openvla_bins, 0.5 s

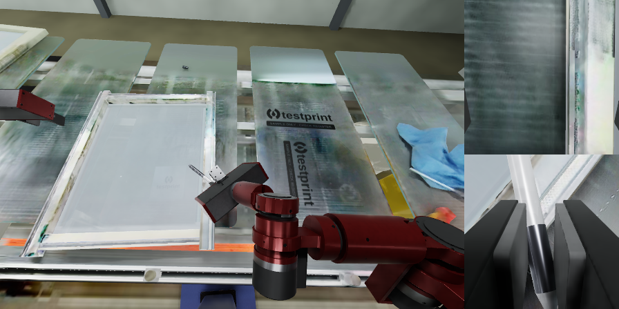R -42 83 506, -38 6 92, 77 -53 35, 11. L -553 -103 547, -5 15 99, 100 -1 5, 60. Camera 548, 4 -52 -86

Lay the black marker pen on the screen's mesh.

47 153 138 127 128 129 26 128 128 128 128 128 128 201
